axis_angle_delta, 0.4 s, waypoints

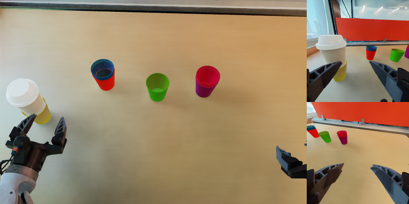R 350 -312 143, 77 20 -60, 25 -97 -1, 79. L 423 361 119, 98 -9 -19, -9 -100 0, 78. Camera 102 48 813, 49 2 -87, 3 -100 0

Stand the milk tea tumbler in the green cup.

left position: -1.1 7.2 0.1; rotation: 0.05 0.26 0.97 4.5; gripper: 7.9
